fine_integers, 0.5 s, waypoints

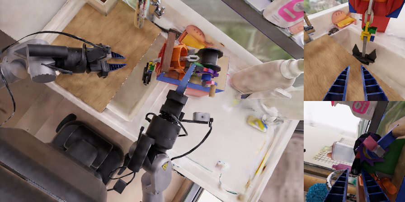R 466 -150 275, 99 15 9, 12 -26 -96, 27. L 415 63 67, 63 -62 -47, -70 -71 0, 23. Camera 249 -71 743, 15 -8 -98, 56 -81 15
46562,-15034,27543,-13795,8904,-13497,2680,41473,6346,6713,22211,-9025,13379,2325

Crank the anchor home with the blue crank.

41036,-18159,26861,-13969,8794,-13681,2565,41475,6358,6730,22215,-9031,13377,2335
